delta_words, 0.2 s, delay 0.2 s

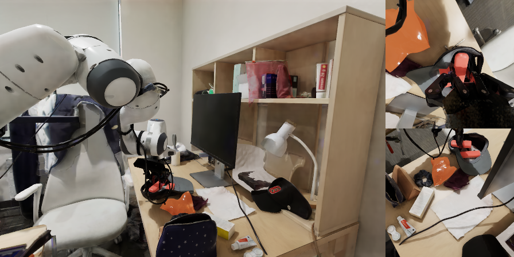R -173 421 889, -4 98 20, -95 -10 30, 37. Camera 469, 0 14 99, 100 -2 0

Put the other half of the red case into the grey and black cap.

R right 11 down 11 away 13 tipaway 2 ccw 1 tipright 2 close 37
